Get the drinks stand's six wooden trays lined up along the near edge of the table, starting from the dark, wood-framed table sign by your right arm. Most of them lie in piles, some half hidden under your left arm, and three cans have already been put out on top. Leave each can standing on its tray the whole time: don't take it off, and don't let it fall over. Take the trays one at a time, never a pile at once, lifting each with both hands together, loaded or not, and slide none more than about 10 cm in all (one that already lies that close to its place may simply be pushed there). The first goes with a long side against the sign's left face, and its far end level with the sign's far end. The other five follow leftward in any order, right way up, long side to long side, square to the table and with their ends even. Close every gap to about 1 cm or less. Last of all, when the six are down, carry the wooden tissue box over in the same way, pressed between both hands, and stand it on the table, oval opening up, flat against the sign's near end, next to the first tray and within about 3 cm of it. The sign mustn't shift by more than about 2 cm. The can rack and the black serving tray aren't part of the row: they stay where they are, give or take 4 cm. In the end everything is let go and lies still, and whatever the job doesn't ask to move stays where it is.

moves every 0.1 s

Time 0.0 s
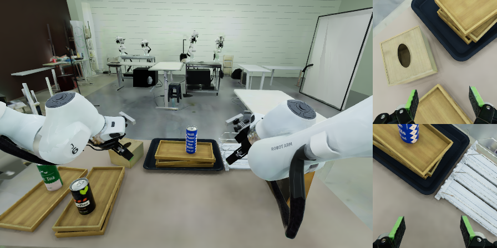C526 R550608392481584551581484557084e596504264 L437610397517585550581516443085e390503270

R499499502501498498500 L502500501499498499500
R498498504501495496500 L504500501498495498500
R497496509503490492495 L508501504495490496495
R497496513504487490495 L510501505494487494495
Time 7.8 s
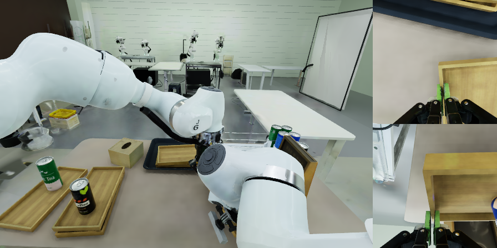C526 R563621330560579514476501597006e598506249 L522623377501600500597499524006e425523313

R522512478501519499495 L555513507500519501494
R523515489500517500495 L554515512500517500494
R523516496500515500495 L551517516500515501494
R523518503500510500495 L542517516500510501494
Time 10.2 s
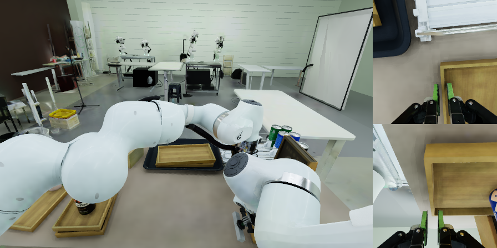C526 R582631326562578498503499600016e597506249 L554633384501600501600499496017e450557322

R483476493498500503500 L484470506
R474480496498499505500 L471475513501499501500
R469485501498499507500 L464482517501498500500
R465489516499498509500 L456491522502498500500
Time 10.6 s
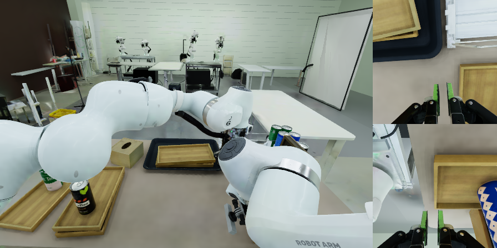C526 R571624326556583499501501600016e599507247 L542624391500600503600500498017e442545323

R463490528498498510500 L451494524503498500500
R465492542498499511500 L447496527503498500500
R469495549498499511500 L447497527503498499500
R472496554499498511500 L446498527504498499500
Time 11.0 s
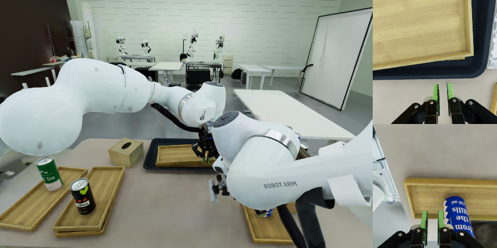C526 R558621343542591499499502600016e595504258 L520622404499600507600500502017e430533323

R473497555499498511500 L446497527504498500500
R474499558499498511505 L449497524503498500500
R474500559499498511505 L451498524503498500500
R474501559499498511500 L453498523503498499505
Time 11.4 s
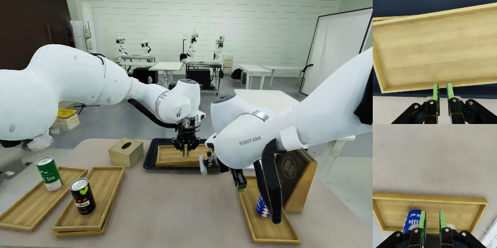C526 R549621367528596499496502600021e589504276 L498622415499599512600501505017e420526322

R474501559499498511500 L455498521504498500505
R475501559499498511500 L458498519503498500505
R473502559499498510500 L459499518503498500500
R473502559499497510500 L461499517503498499500
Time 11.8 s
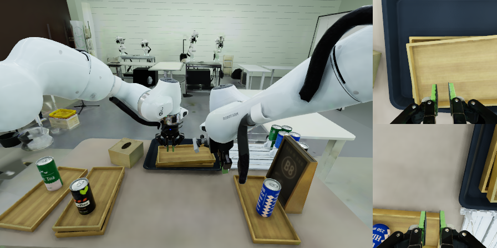C526 R539622391514599500492501600021e585508294 L479622424498599517600500509022e414522320

R473502559499497510500 L463499516503499499500
R478503552499498509500 L471499511503499500500
R481503546499498507500 L477500509
R485502531499498505500 L486500504502499500500
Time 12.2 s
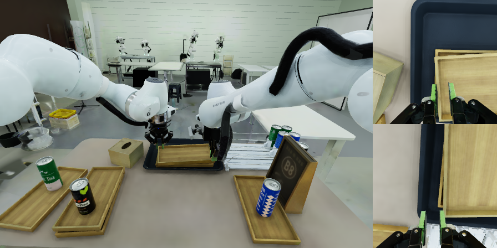C526 R532623409504600500490500599021e581515308 L468622429498598520599500510022e410520319

R489500522499499504500 L490500503
R494499509 L496499500
R496499503
R497500499 L501498500
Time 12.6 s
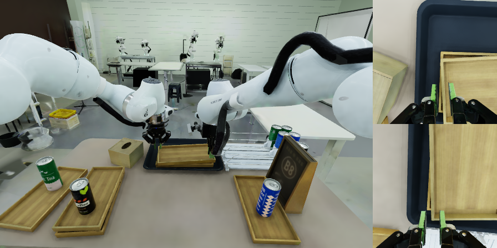C526 R530624415501600499489501599021e581518313 L466622430498598521599500511022e409519319

R497500499 L501498499
R497500499 L501498499
R498499500
hold
hold
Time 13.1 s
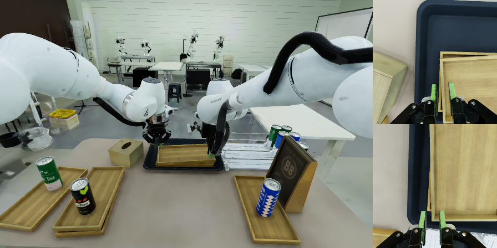C526 R530623415501600499489501599021e580518313 L466622430498598521599500511022e409519319

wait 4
R500507500 L500507501
R500515500 L500515501
R500520500 L501520502
R500519501 L501520502
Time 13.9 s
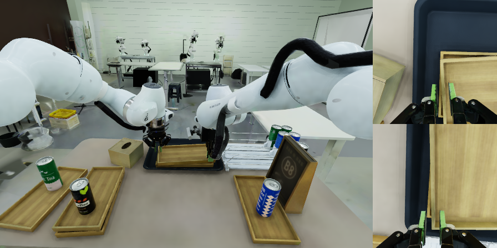C526 R530628415500600498489502599021e580519315 L466627429498598520599500511022e410520320

R501510501501500499479 L501511501500500500478
R501505501501500499480 L500506501500500500478
R501501500501500499482 L500501502501500500480
R500501500501500500491 L500501502501500500491
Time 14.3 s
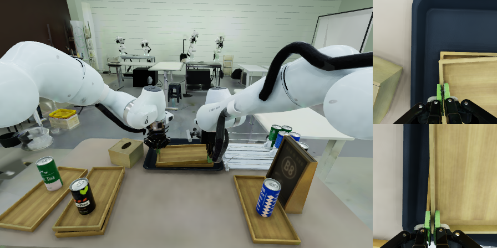C526 R530631415501600499488501599006e580520315 L466630429498598521599500511006e410521321

R500500500501500500494 L500501501500500500495
R501500500501500500494 L500501501500500500495
R501494500501500500494 L500495501500500500495
R501488500 L500488501
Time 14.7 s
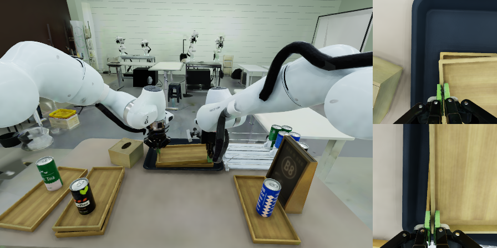C526 R530630415500600500488500599006e580520315 L466629430498598521599500511006e410521321

R500483500 L500483500
R500482499 L500483499
R500491499 L500491500
R501497499 L501497500
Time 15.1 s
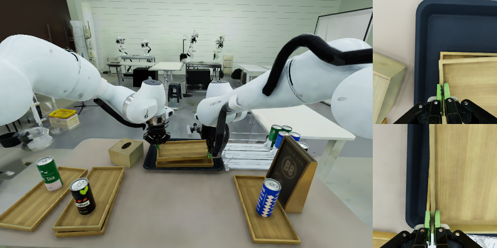C526 R530625415500600500488500599006e580518313 L466624430498598521599500511006e410520319

hold
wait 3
R499498494500503500494 L500498500500502499495
R497497487500505500494 L500497499500505499495
R495496474500510499494 L501496497500510500495
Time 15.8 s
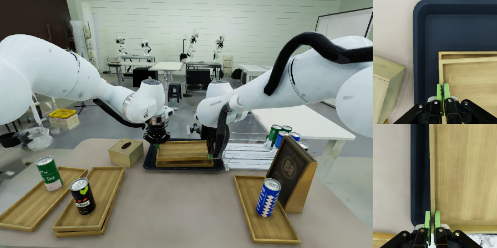C526 R529624411501600499494501600006e581517310 L466623430499598521600500505006e409519319

R493495466500513500494 L501495495500513500495
R491496457500517500494 L506496493500517500495
R490497453500520500494 L509497493500519499495
R490499451501521500494 L513500493500521500495
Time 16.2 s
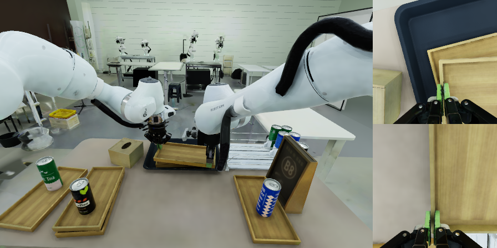C526 R525623394501600498520501598006e582511299 L469622427504598520598500480006e408518318

R490500452501521500494 L515500492500521500495
R490501455501520500494 L519501491500520500495
R490501457500520500494 L521502491500520499495
R490501459501521500494 L524502491500521499495
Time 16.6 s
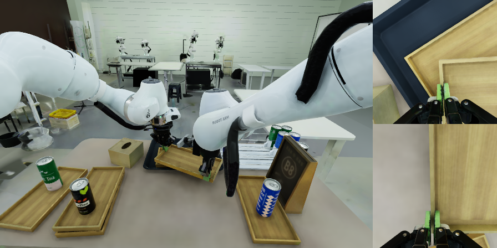C526 R521623375501600498548501588006e584507288 L477622424510598518587500451006e408518318

R490501460501521500494 L527502491500521499495
R490501462501521500494 L529502489499521500495
R490501464500521500494 L530502488499520500495
R490501467500521500494 L533502487499520500495
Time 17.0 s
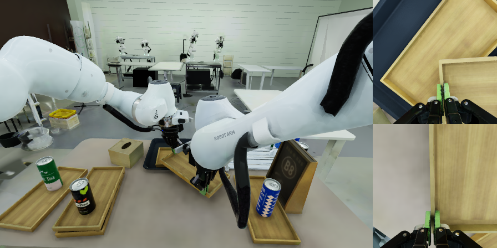C526 R517624361501600499570501572006e586505279 L488622420515598514571499430006e409520320

R491501468501521500494 L535501486500520500495
R492501470501521500494 L537501484500521500495
R492501472501521500494 L538501483500521500495
R492501475500521500494 L538502481500520501495
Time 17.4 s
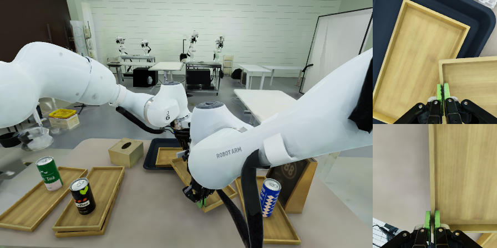C526 R514624348501600499588500547006e587504272 L504622413520598509546499411006e413523323

R493501476500521500494 L539503480500520501495
R494502478500521500494 L541504478500520501495
R495502480501520500494 L542504476499521500495
R496507484501519500494 L538509477500519500495
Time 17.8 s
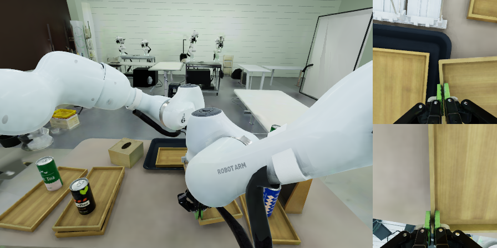C526 R511625339500600498598500518006e588504268 L521624403521598503518499402006e418528326

R497511486501517500494 L535513478500517501495
R503518491501513501494 L531519483500513501495
R509522494500510500494 L530523488500509501495
R513520498500505500494 L523520495500505500495
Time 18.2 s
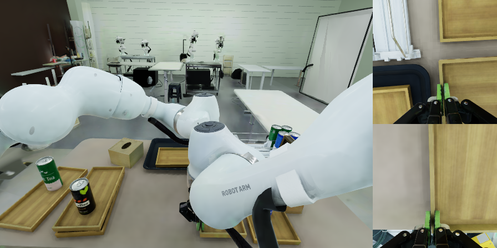C526 R512632334500600499600500499006e588504267 L535630395521598499498499400006e425536329

R513515499 L518515498
R511509501 L511508501
R510507500 L510507501
R505504500 L505504500
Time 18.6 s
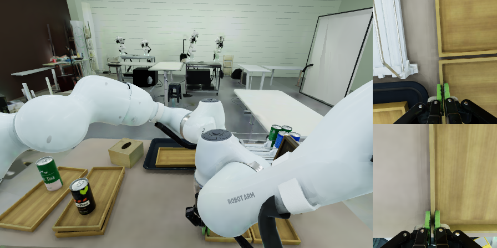C526 R517637334500600499600500498006e588504268 L541635394521598498496499400006e430541330

L501502501
L499502500
L499502500
L499502500
L499502500
L499502500
L499502500
R500501500500501500514 L499502500500500500514
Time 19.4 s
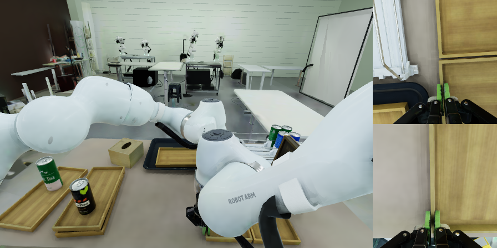C526 R517637334500600499600500497006e588504268 L541635394521598498496499400006e430541330

R500500500500501500510 L499502500500500500511
R500492500500500500510 L499494501500500500511
R499482501 L500483502500499500500
R501474505500496501500 L493476507500495501500
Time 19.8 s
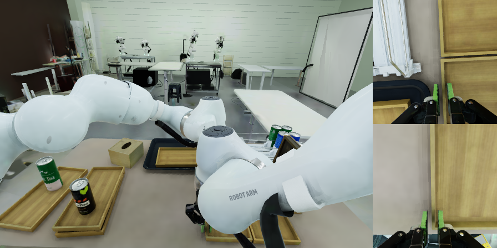C526 R517633334500600499600500499016e589504266 L540632396521598499498499400017e430540330

R502472508500492501500 L486476511499492501500
R503480516500486502500 L476485520499487501500
R503487521499482502500 L469492525498482502500
R505496531500478503500 L462497530498477503500
